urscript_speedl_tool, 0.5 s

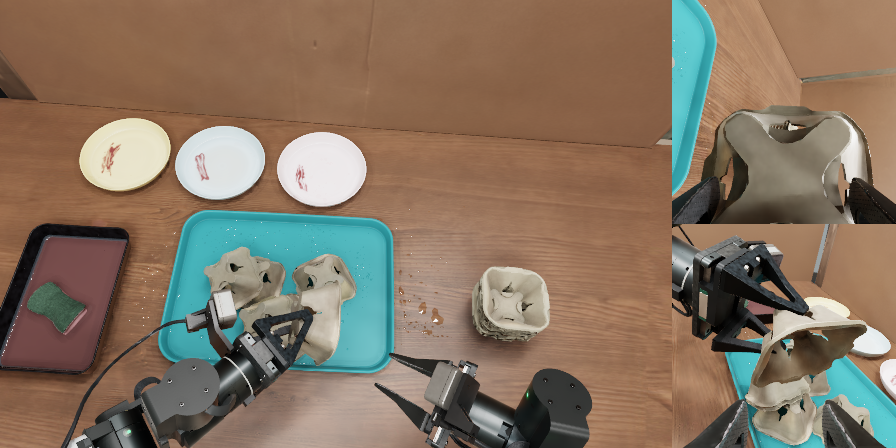R 79 605 119, -86 16 49, 46 -18 87, 37. L -38 633 185, 69 25 68, 31 -95 3, 62. Camera 847, 2 88 47, 100 -2 0

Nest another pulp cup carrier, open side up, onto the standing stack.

speedl(in_tool([0.011, -0.024, 0.036, 0.17, 0.08, 0.09]), a=5) # right
rq_move(152) # right
speedl(in_tool([-0.015, 0.012, -0.032, -0.15, 0.09, -0.13]), a=5) # left
rq_move(199) # left
